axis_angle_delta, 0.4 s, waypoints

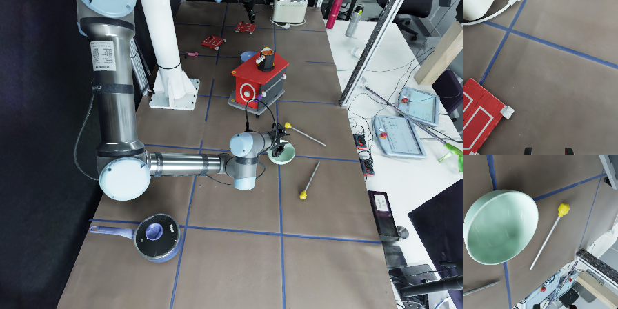R 593 -459 203, 62 56 -55, -5 72 69, 31. L 423 588 164, 19 25 -95, 40 -90 -16, 34. Camera 404 -1125 1024, -3 57 -82, 100 7 1

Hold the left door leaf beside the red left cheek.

right position: 0.0 0.0 0.0; gripper: 3.0
left position: -0.9 3.8 -1.2; rotation: -0.45 -0.14 -0.88 5.2; gripper: 3.4
